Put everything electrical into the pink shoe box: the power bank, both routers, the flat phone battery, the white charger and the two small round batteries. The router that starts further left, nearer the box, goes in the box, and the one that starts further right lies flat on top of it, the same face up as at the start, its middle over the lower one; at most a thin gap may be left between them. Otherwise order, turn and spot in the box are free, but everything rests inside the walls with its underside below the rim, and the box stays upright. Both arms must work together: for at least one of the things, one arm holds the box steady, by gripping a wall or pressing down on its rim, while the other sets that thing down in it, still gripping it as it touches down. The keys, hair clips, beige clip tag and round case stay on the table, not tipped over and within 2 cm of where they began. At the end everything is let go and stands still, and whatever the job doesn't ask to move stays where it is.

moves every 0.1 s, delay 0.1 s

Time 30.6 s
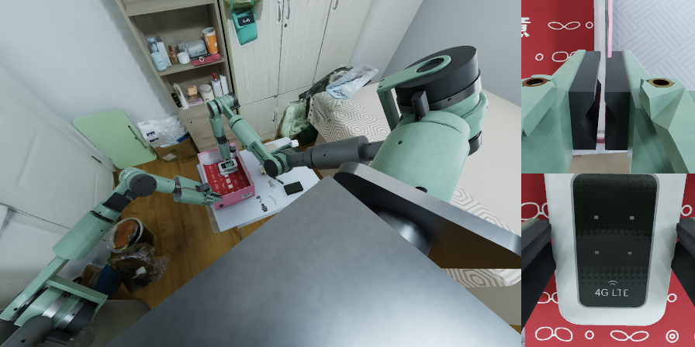C555 R458685389500600500540500409054e514617339 L456673338553582522539500408003e382613248 E462555

R501510501
R500507500
R500504500
hold
hold
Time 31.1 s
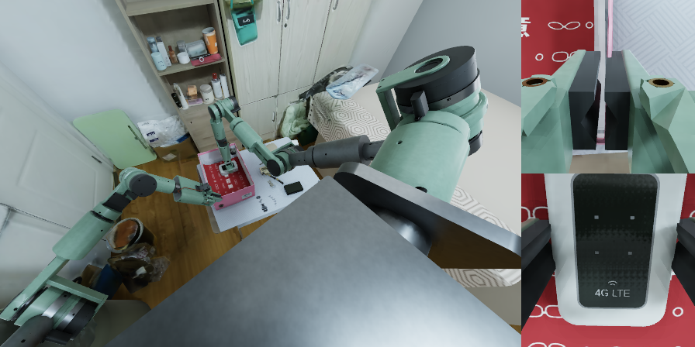C555 R458688389501600500541500409054e515618340 L456673338553582522539500408003e382613248 E462555

hold
R500501500500500500517
R500500500500500500517
R501491500500500500514
R500482500500500500505
R500471500
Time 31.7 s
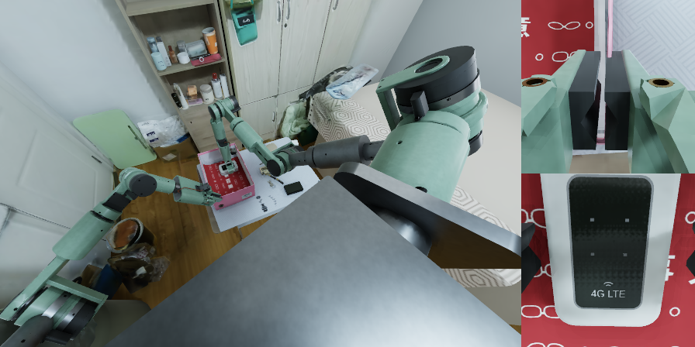C555 R459685389501600500540499408070e515617341 L456673338553582522539500408003e382613248 E462555

R500462500e498493511
R507460498e502497511
R515461497
R527474493
R537484490
